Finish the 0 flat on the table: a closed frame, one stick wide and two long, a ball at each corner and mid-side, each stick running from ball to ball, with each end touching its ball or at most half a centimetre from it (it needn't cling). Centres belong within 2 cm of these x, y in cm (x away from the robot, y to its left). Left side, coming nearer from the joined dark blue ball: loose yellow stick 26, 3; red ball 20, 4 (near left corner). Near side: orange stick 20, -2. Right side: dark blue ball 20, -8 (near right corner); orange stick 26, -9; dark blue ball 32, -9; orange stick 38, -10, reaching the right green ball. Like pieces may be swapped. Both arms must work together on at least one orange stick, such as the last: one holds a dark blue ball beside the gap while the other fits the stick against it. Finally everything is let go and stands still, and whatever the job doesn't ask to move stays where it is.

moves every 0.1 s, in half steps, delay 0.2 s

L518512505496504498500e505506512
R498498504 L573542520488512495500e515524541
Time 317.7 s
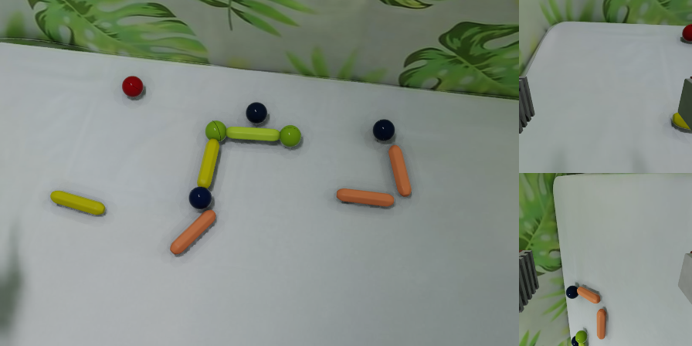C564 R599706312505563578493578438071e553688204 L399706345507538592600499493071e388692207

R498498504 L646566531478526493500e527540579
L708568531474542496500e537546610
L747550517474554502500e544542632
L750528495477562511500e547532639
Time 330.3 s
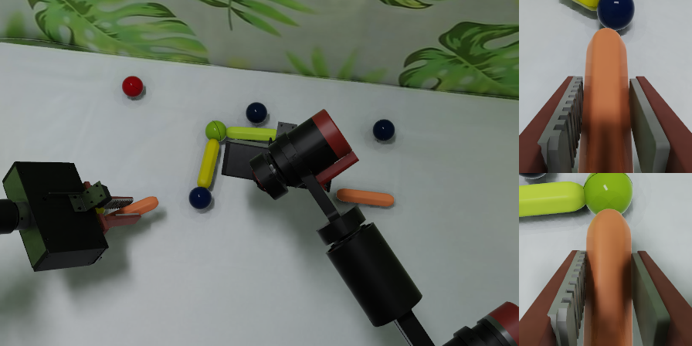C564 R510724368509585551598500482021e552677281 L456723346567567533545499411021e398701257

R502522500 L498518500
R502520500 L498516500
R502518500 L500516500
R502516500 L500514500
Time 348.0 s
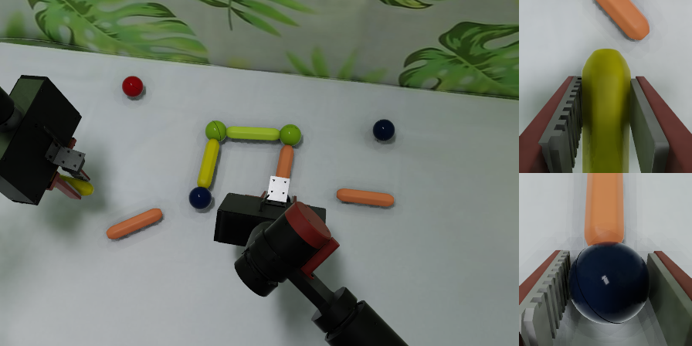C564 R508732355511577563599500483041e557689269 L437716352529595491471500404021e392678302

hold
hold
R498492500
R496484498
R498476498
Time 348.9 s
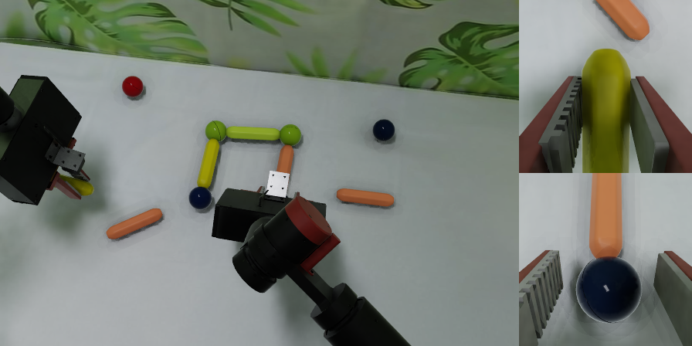C564 R508727355511577563599500483046e557688270 L437716352529595491471500404021e392678302

R500470500
R500478500
R498492500
hold
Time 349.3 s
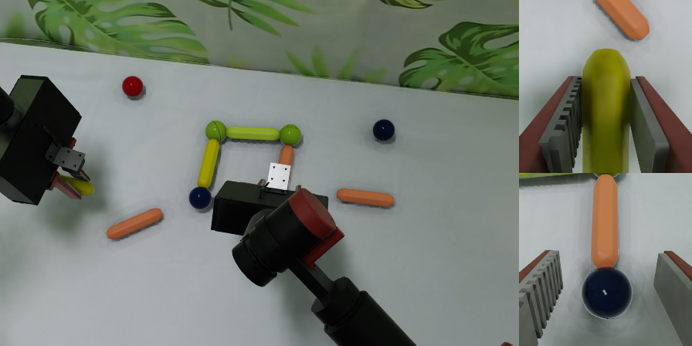C564 R508722355512577563598499483046e556687271 L437716352529595491471500404021e392678302

hold
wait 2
R514500507498510502500e498496506
R553504523492532506500e497486518
R596508534489558511500e494474534
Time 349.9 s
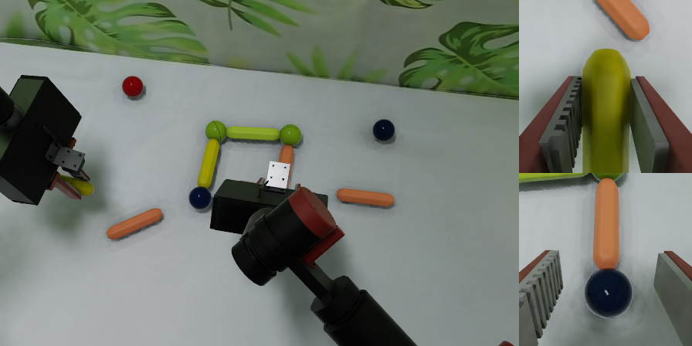C564 R509721355512577563598500482046e556686272 L437716352529595491471500404021e392678302

R622510531485578515500e493464545
R625510516483586517500e493456551
R608506497481586515500e493452551
R583502481483576511500e491452545
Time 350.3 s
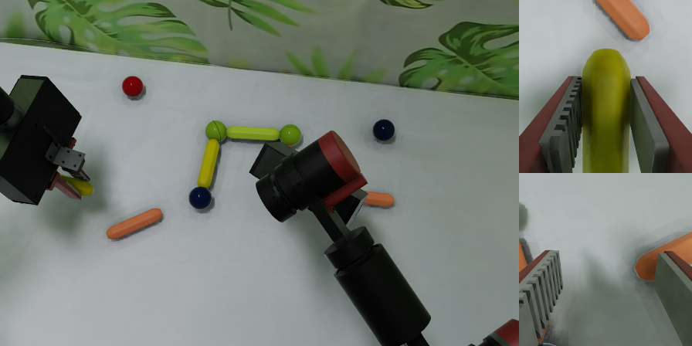C564 R529723361530584545579505439046e554681279 L437716352529595491471500404021e392678302

R553498475487560509500e494462532
R529500482490536505500e495476520
R510498493496512500500e498488508
hold
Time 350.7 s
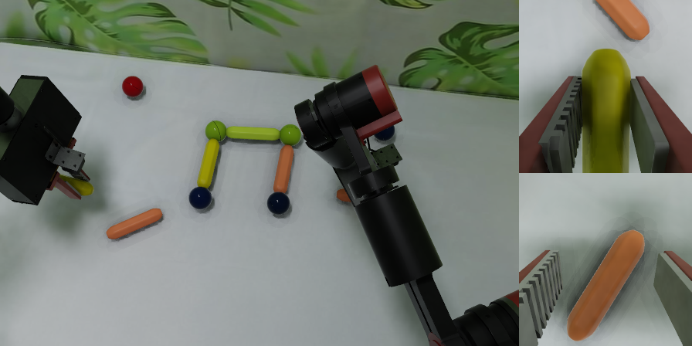C564 R545724357539591517539501408046e553673287 L437716352529595491471500404021e392678302

hold
hold
hold
Le502500500
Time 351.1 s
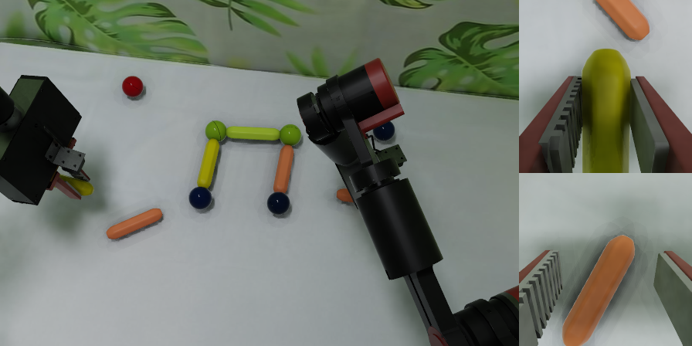C564 R546724357540590515536500407046e553671288 L437716352529595491471500404021e392678302

L504504500498494502490e504502500
L508508498496490504490e508504498
L510512495496486506490e512506495
L512516495496482508490e514508493
L516518493496478508490e517510491
L519518491497474510490e521512489
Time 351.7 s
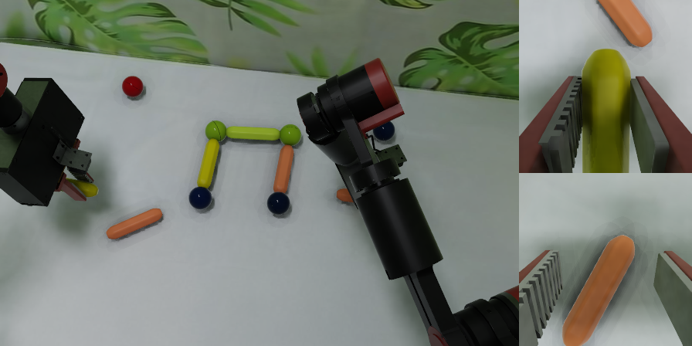C564 R546724357540590515536500407046e553671288 L439717352527596491478497402021e394679302

L521520491497470510490e523512489
L523522491499468510490e525512486
L525520490499466512490e529512486
L529518490499464512490e531512486
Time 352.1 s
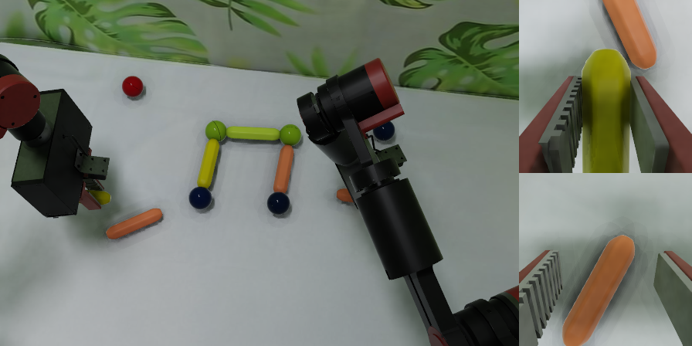C564 R546724357540591515536500407046e553671288 L443722350521598494502493400021e399681299

L532516492501462510490e531512484
L533514490502460508490e533512482
L535512490504458508490e533512480
L535510490506456508490e535512480
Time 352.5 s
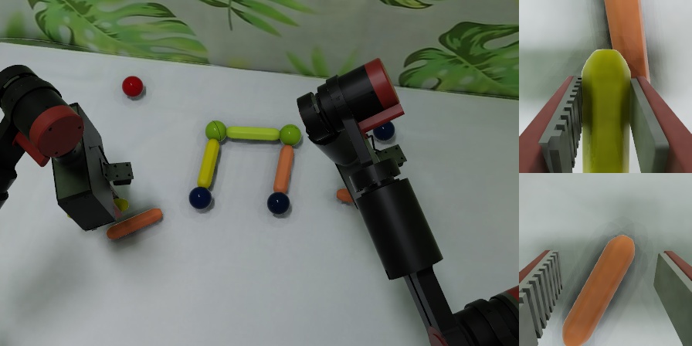C564 R546724357540590515536500407046e553671288 L449725348514599499531494405021e405683296

L538504492506456506490e535510480
L540500492508458504490e535508480
L540498492510458501490e533508480
L540496494510458499490e533506480
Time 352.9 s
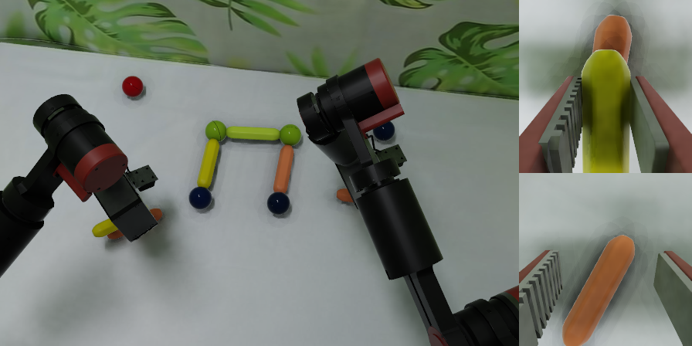C564 R546724357540590515536500407046e553671288 L455727346509599506557500418021e412685293

L540492494510460497490e533504480
L538490494510462495490e531504480
L536488494510464493490e529504480
L534486494510466493490e527502482
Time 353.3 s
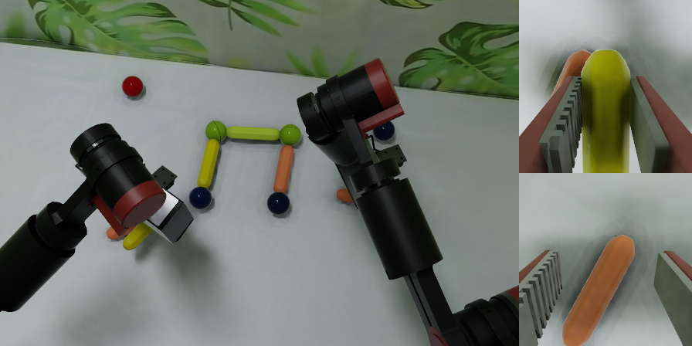C564 R546724357540590515536500407046e553671288 L465726345505598516583505444021e419687288

L532484496510468493490e525500484
L528484496508472494490e523500487
L524486497508476494490e519500487
L522486497508480494490e515500489
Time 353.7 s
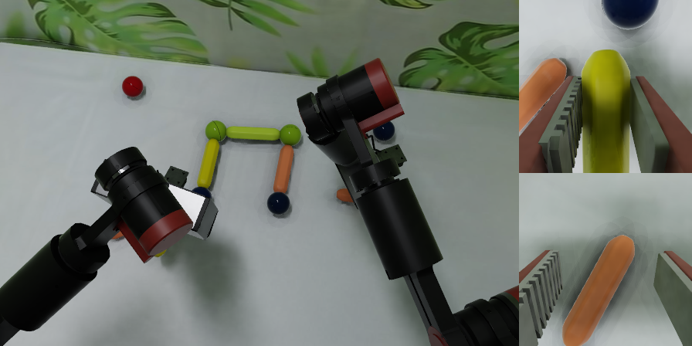C564 R546724357540590515536500407046e553671288 L471723344505597525594504467021e425687285

L516490497506484496490e513500491
L512492499504488496490e510500493
L506496500502492498490e506500498
Le502500500
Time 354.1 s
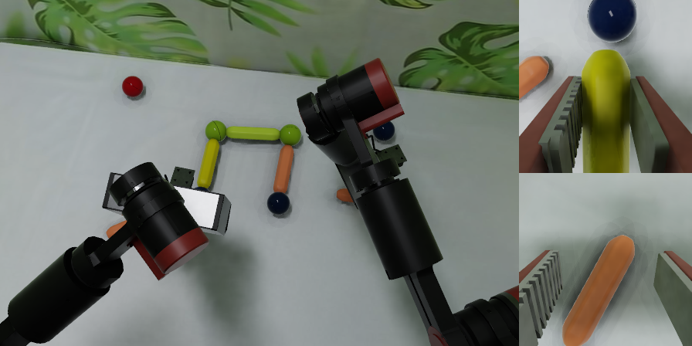C564 R546724357540590515536500407046e553671288 L475720343505595529598501480021e428687283

hold
hold
hold
hold
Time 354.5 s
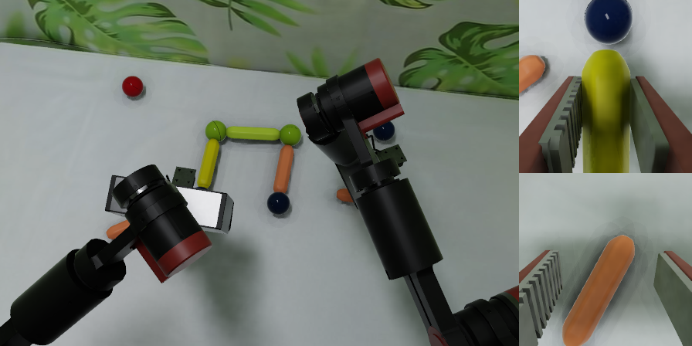C564 R546724357540590515536500407046e553671288 L476720343505595530599500483021e428687282

R500506500500500500516 L500510500
R498512500500500500516 L500524500
R498516500500500500508 L500528500
R498516498 L498528500
R498512498 L498522500
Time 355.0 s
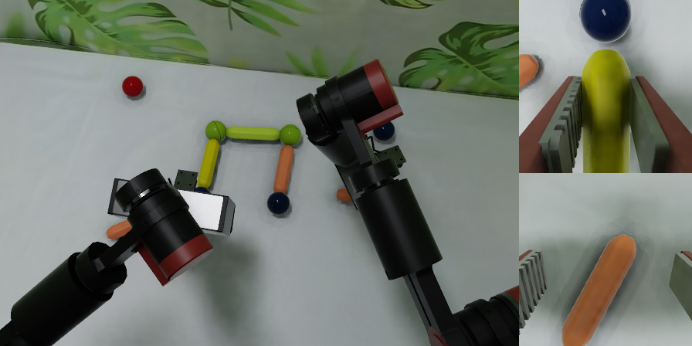C564 R546725357540590515535500406062e553671288 L477722343505595530599500483021e428688282

R500510500 L498520500
R500510500 L500522500
R500512500 L500522500
R500512500 L500520498
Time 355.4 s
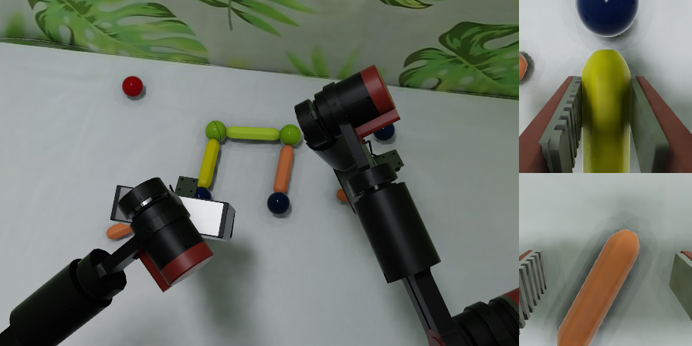C564 R546728357540590515535500407062e553672287 L476727343505595530599500483021e426689280

R500510500 L500516500e503506486
R500508500 L500516500e505504486
R500504500 L500510500
R500506500 L500508500
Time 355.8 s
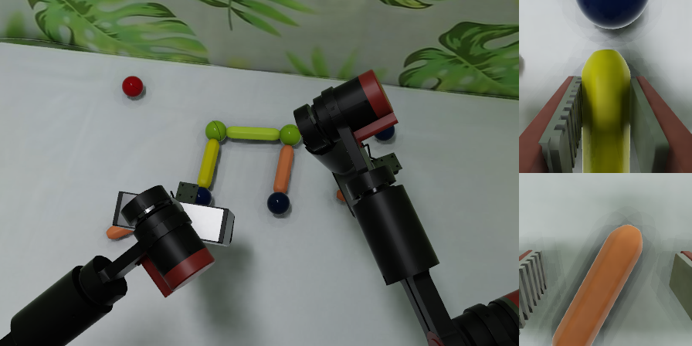C564 R546729357540590515536500407062e553672287 L476731343505595531599500483021e425690278

R502510500 L500510500
R502510500 L498512500
R500508500 L498510500
R500506500e490500495 L500510500
